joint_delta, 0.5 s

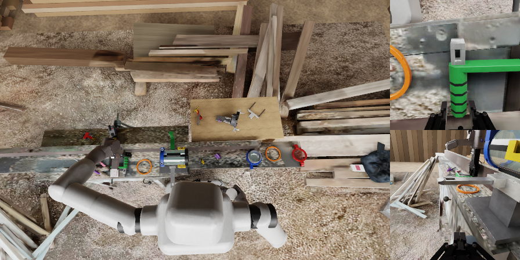R joints -23 27 -35 -84 -3 -39 32, 156 43 38, 23 97 -11, 97 -22 6, 0. L joints -85 66 127 -83 70 -47 -11, 342 429 19, 0 -1 -100, 6 100 -1, 34. Camera 55 -8 1349, 32 0 -95, -3 -100 -1

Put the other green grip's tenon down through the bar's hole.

L504499502501501505498466
